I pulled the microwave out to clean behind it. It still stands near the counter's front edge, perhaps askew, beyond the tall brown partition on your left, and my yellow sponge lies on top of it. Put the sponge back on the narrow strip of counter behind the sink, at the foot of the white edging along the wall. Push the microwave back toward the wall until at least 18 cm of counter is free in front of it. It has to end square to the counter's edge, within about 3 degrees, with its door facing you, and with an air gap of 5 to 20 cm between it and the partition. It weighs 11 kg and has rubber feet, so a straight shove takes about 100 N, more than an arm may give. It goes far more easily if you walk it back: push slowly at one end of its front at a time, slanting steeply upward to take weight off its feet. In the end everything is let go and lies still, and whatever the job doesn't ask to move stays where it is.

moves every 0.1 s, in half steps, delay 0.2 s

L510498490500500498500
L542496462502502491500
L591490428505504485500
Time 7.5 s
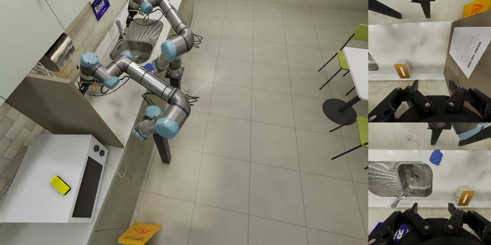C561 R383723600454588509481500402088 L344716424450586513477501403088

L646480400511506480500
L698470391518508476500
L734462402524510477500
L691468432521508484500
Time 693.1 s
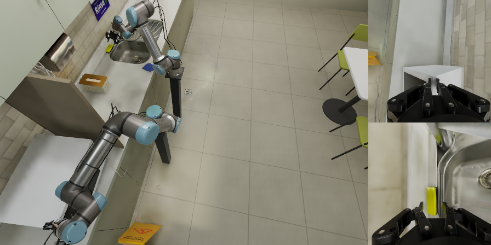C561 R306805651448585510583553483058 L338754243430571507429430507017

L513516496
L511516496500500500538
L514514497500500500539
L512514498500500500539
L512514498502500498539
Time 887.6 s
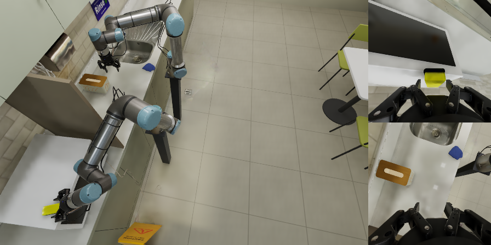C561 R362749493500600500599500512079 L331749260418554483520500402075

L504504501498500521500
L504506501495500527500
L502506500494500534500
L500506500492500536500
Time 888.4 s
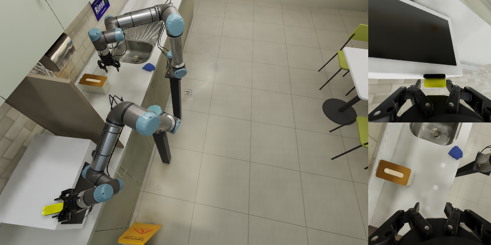C561 R362749493500600500599500512079 L332749260409536480521499402075

L502508502496500525500
L502506500497500517500
L500506500499500508500
L500506500
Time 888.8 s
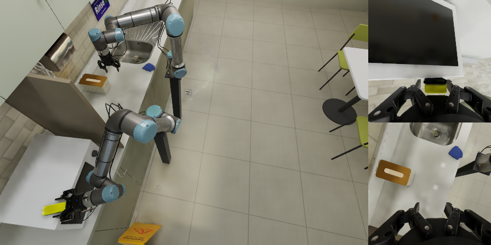C561 R362749493500600500599500512079 L332749260404520479521500402075

L500506500
L500506500
L500504500
hold
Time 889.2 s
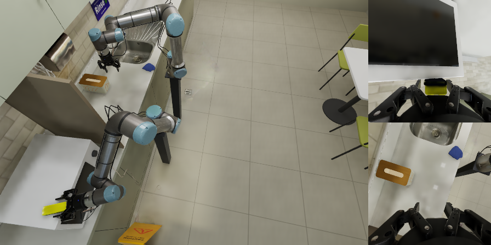C561 R362749493500600500599500512079 L332749260404517479521500402075

hold
hold
hold
L500502500500500500460
L500500500500500500460
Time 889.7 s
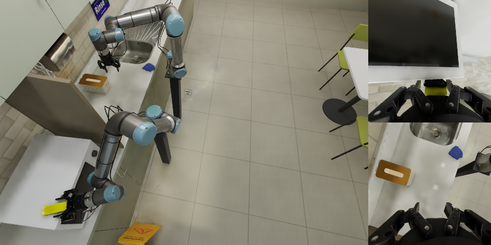C561 R362749493500600500599500512079 L332749260404517479521500402075

L500500500500500500460
hold
L500500500500500500460
L500500500500500500460
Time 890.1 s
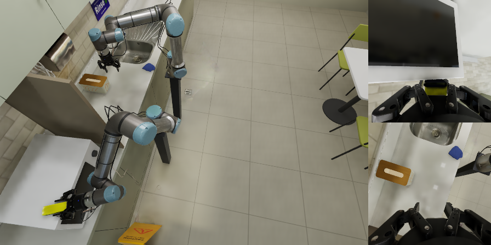C561 R362749493500600500599500512079 L332749260404518479521500402061

L500500500500500500464
L500500500500500500464
L500500500500500500464
hold
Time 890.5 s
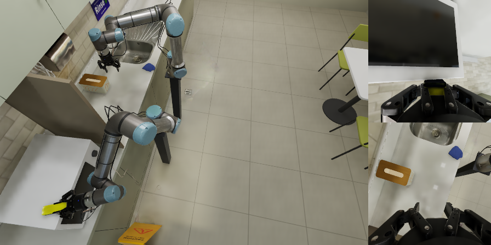C561 R362749493500600500599500512079 L332749260404518479521500402037

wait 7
L500496500
L502494500500498500490
L502488500
L504484499498496500490
L504478499498494500490
L504476499498494500490
L504472499500492500490
L504472501500492500490
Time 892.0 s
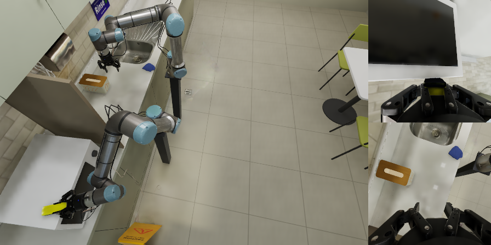C561 R362749493500600500599500512079 L332749260404518478522500402037

L502476502
L500484502
L500488502
L500492502
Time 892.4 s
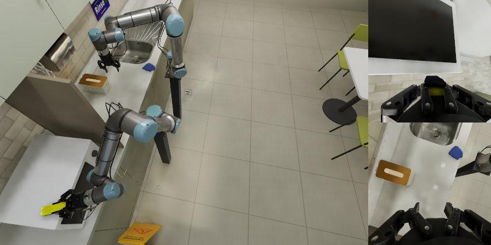C561 R362749493500600500599500512079 L333746260405518475525500403037

L500494502
L498494502
L498496500
hold
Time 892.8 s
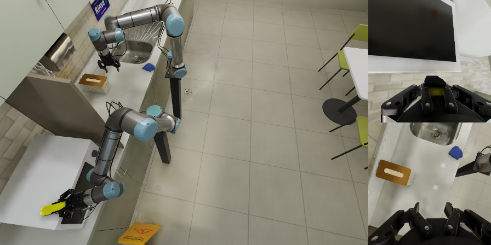C561 R362749493500600500599500512079 L333745260405518474526500403037

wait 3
L511498496498504498490
L521496494495508495490
L531494492494510491490
L539494489492512489490
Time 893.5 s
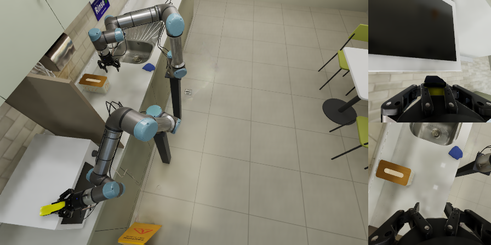C561 R362749493500600500599500512079 L333745260405518474526500403036

L543492488492512487490
L545494488492514487490
L545494488492514487490
L545494488492514487490
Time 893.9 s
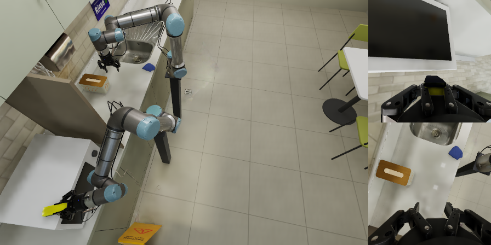C561 R362749493500600500599500512079 L337744259405521479521496402036

L545492488492514487490
L545492488492514487490
L545492488492514487490
L545492488494514489490
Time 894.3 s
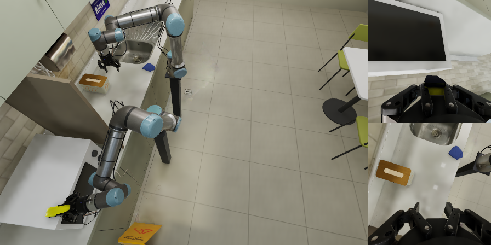C561 R362749493500600500599500512079 L342743257405526483515492401036

L535494492494510491490
L533494492495510493490
L531494492495508493490
L529494493495508493490
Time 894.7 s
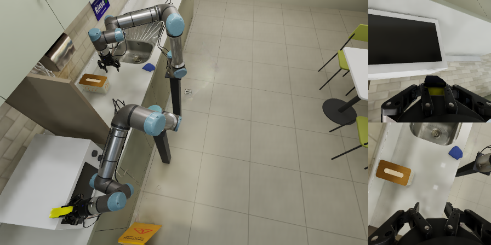C561 R362749493500600500599500512079 L346743256405530487510489401036

L529496493495508493490
L527496493497508492490
L527496493497508492490
L523496494497506492490
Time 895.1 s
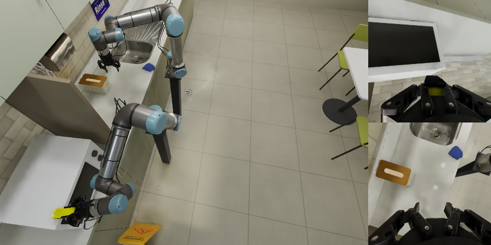C561 R362749493500600500599500512079 L350742255406533490505486401036

L521496494497506494490
L519496494497506494490
L519496494497506496490
L517496495497506496490
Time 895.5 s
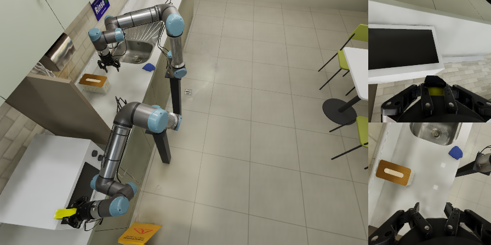C561 R362749493500600500599500512079 L353742255407536492502485401036

L515496495497504496490
L515496495
L513498496497502496490
L511498496
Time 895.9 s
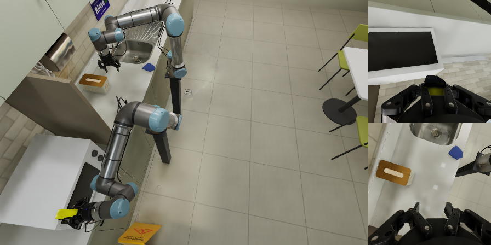C561 R362749493500600500599500512079 L355741254407537494500484401036

L509498496498504498490
L509498496
L510498498498504498490
L510498498
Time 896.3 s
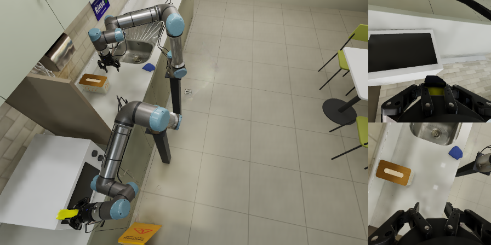C561 R362749493500600500599500512079 L356741254408538495498483401036

L510498498
L510498498497502496490
L509498496
L509498496
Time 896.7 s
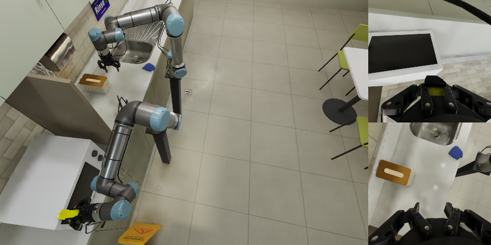C561 R362749493500600500599500512079 L357741253408539496497482402036

L511498496497502496490
L509498496
L508498497
L506500497
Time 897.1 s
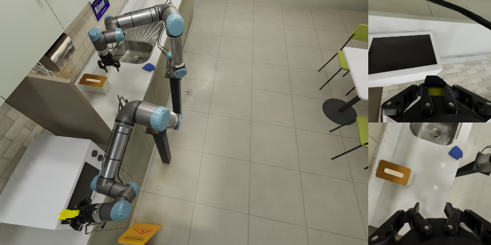C561 R362749493500600500599500512079 L358741253408540496496481402036

L504500499
hold
L504502499
L504506499498504500490
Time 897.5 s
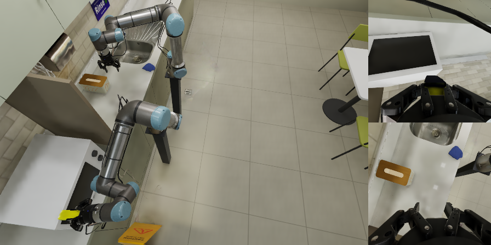C561 R362749493500600500599500512079 L359741253409541497495481402036

L508514497496508499490
L511522496492514499490
L515530495490518500490
L519540492486522501490
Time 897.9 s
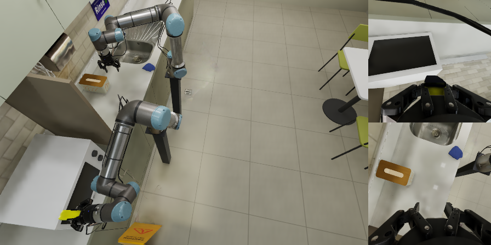C561 R362749493500600500599500512079 L359741253409541497495480402036

L525544491482526501490
L529548491480528504490
L533550490477530506490
L535550490476532511490
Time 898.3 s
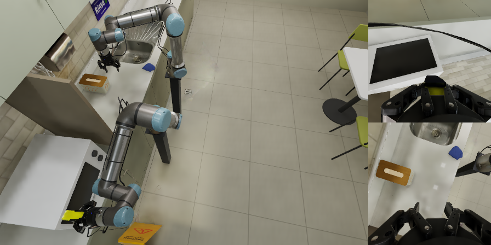C561 R362749493500600500599500512079 L361744252409541502487475404036

L539548489474532513490
L539546489474530515490
L540544487475528519490
L540540487475526521490
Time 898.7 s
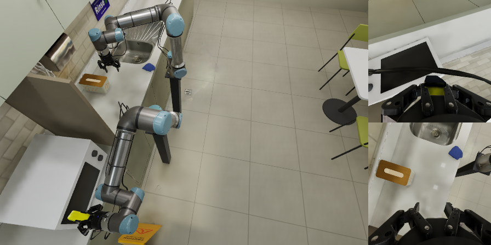C561 R362749493500600500599500512079 L366750251408539511474463411036

L540536485475522521490
L538532485475520521490
L536530485475516521490
L532526486479512520490
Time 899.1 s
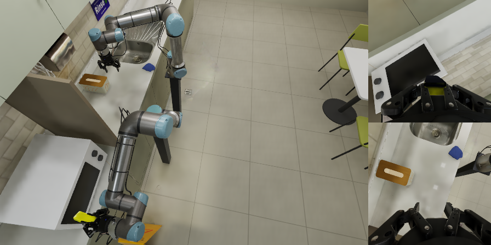C561 R362749493500600500599500512079 L371754249407534517468453417036

L528522487481510518490
L522518488486506515490
L515514491490504510490
L509510492493502507490
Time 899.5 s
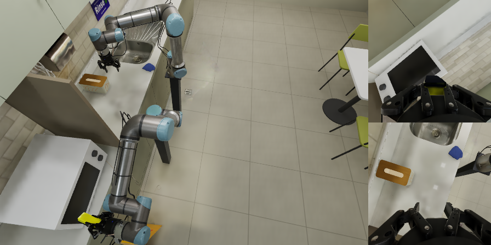C561 R362749493500600500599500512079 L375757248406528520467443425036

L503508495
L502506498
L500506498
L500506500
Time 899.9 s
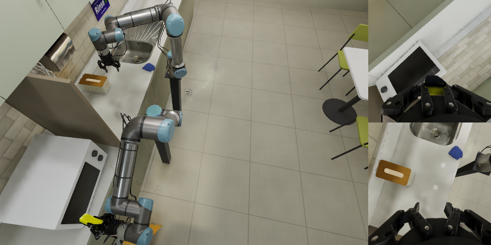C561 R362749493500600500599500512079 L377758247405525520469438428036

L500506500
L498504500
hold
L494502503505500503490
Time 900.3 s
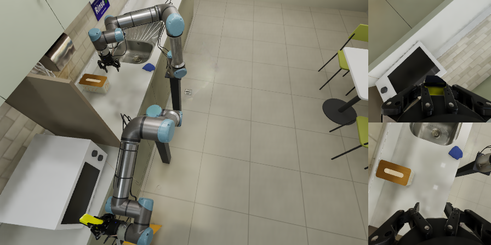C561 R362749493500600500599500512079 L377759247405524520469437429036

L479502508512500510490
L460502515524500522490
L439502521537498536490
L424504520551494548490
L419508511561490556490
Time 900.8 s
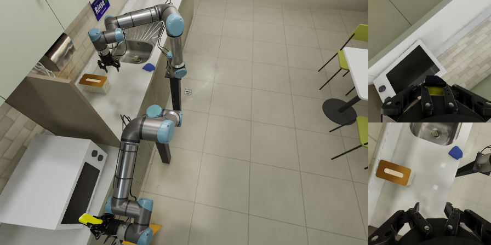C561 R362749493500600500599500512079 L375759247404519521472439426036

L418516499570482562490
L427526481577476563490
L439540464578470559490
L453552452575468553490
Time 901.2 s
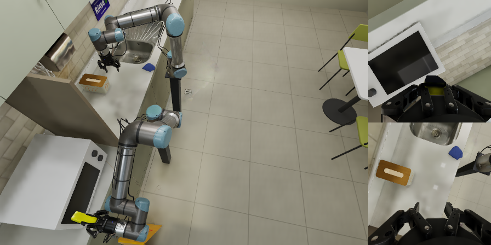C561 R362749493500600500599500512079 L365760249402492519487454412036

L468562447569466544490
L478562449559470536490
L488554459543476525490
L493538473529484515490
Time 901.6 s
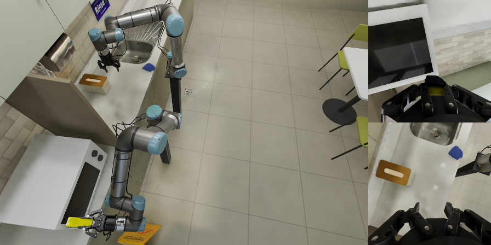C561 R362749493500600500599500512079 L359765244406466500506483402035

L497524484516490509490
L499512492509494504490
L497506496
hold
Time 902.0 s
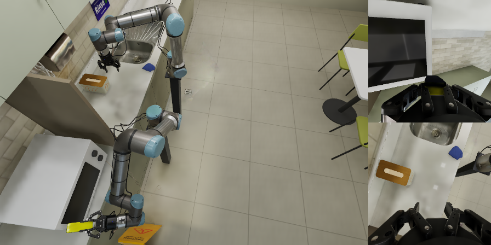C561 R362749493500600500599500512079 L358770240409460487515499401035

hold
hold
hold
hold
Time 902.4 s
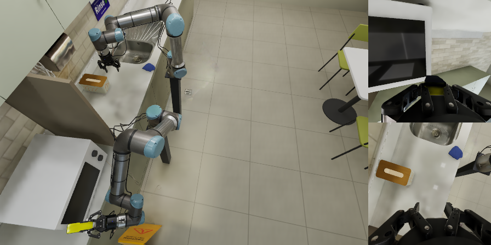C561 R362749493500600500599500512079 L358771240410459485516500401035

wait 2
L496498501
L490498502
L486498503
L482498503
L486496501
L486496501
L488496500
